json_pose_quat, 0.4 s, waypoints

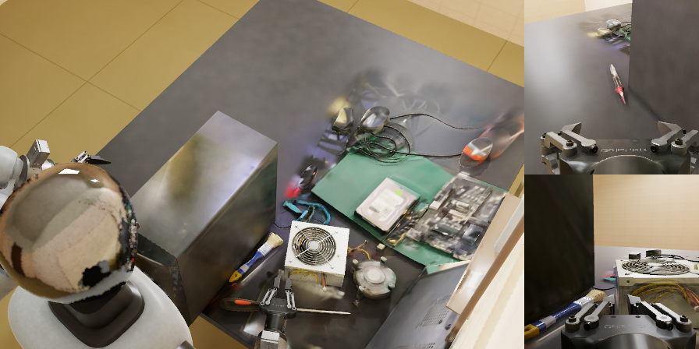R 435 -13 54, 85 52 -10, 52 -85 1, 17. L 310 449 178, 75 -34 -56, -41 -91 -1, 102. Camera -145 -450 1473, 44 39 -81, 66 -75 0
{"right": {"position": [0.435, -0.013, 0.054], "rotation": [0.179, -0.713, -0.202, -0.648], "gripper": 0.017}, "left": {"position": [0.310, 0.449, 0.178], "rotation": [0.095, 0.864, -0.188, 0.457], "gripper": 0.102}}

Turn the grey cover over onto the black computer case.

{"right": {"position": [0.439, -0.008, 0.053], "rotation": [0.181, -0.712, -0.199, -0.648], "gripper": 0.000}}
